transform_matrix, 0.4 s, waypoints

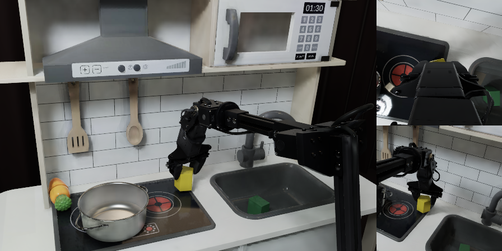R 414 39 50, 35 4 -93, 16 -99 1, 38. Camera -199 326 419, 84 -40 -37, -41 -91 4
matrix: 0.921 0.163 0.352 0.414 0.158 -0.986 0.045 0.039 0.355 0.015 -0.935 0.050; gripper: 0.038

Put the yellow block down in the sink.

matrix: 0.924 0.146 0.354 0.416 0.138 -0.989 0.046 0.035 0.357 0.006 -0.934 0.060; gripper: 0.000
